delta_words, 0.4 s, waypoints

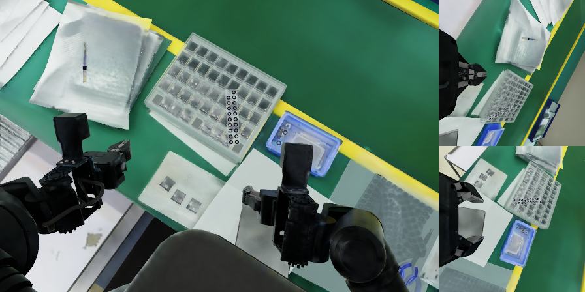R 104 790 88, -8 93 37, 99 12 -7, 80. L -198 784 183, 27 75 60, 96 -26 -11, 0. Camera 899, 0 97 23, 100 0 0

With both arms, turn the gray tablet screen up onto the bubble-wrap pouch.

R right 29 down 57 near 113 tipnear 12 cw 4 tipleft 5 open 1 L right 108 down 19 near 108 tipnear 18 cw 12 tipright 13
